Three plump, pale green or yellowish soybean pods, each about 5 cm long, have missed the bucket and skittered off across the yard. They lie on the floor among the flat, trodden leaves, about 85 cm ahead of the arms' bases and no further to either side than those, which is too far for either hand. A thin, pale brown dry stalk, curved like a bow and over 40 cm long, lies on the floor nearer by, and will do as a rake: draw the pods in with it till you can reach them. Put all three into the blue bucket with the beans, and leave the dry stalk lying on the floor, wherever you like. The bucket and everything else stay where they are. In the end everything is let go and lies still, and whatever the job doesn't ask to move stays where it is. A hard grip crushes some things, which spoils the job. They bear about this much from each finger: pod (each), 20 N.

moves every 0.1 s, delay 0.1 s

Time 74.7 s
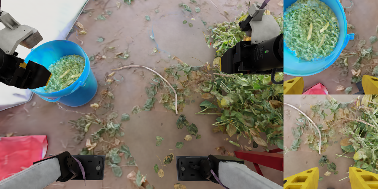C570 R562576298501594535600499500037 L429580298514595528590499457069

L504493502503499498500
L504493502503500498500
L503493503503500499500
L502493502503501499500
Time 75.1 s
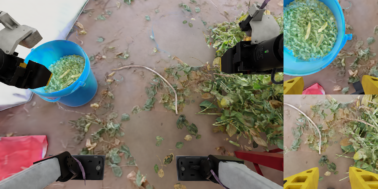C570 R562576298501594535600499500037 L430580298516595528591497459069

L501495501
L501497500
hold
hold
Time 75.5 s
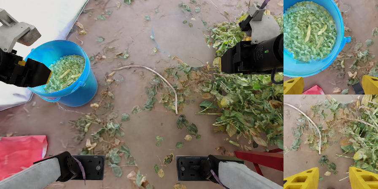C570 R562576298501594535600499500037 L430579298517594530591497458069

hold
hold
hold
hold
hold
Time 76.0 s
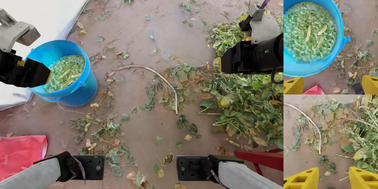C570 R562576298501594535600499500037 L430578298517594530591497458069

hold
hold
hold
hold
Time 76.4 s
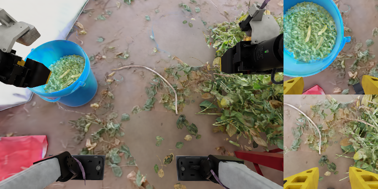C570 R562576298501594535600499500037 L430578298517594530591498458069

hold
hold
hold
hold
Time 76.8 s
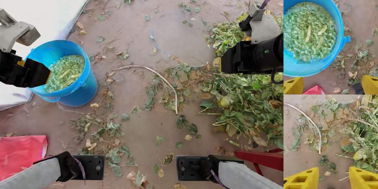C570 R562576298501594535600499500037 L430578298517594530591498458069

done
